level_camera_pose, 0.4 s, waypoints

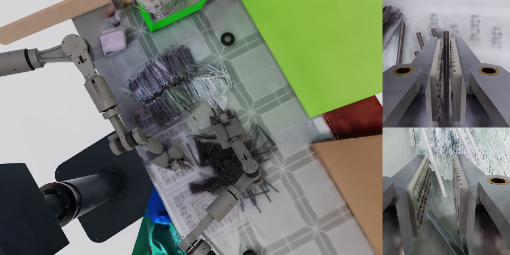R 99 1030 174, -25 71 66, 94 0 35, 15. L -42 996 -44, 33 90 -29, -83 13 -54, 5. Camera 1049, -1 99 10, 100 1 0
R525757294475571566594500535015 L489749239533590471417513446005

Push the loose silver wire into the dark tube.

R524756294475571566593500536017 L489749239533590471417514446000
